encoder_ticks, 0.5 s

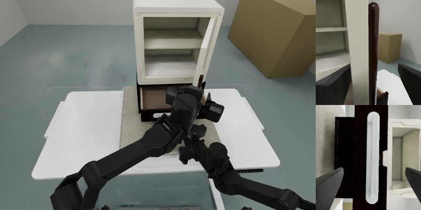R joints 35 71 21 48 9 -90, 326 -57 198, 90 44 -3, 2 2 100, 84. L joints -52 86 77 9 -25 0, 348 -82 390, 89 -46 0, -46 -89 -1, 60. Camera -101 74 778, 70 -2 -71, 0 -100 3
2443,2858,2292,2594,2145,1021,84,1452,3023,2926,2145,1766,2053,60

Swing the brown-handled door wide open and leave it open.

2443,2858,2292,2594,2145,1021,86,1415,3060,2964,2144,1769,2053,61
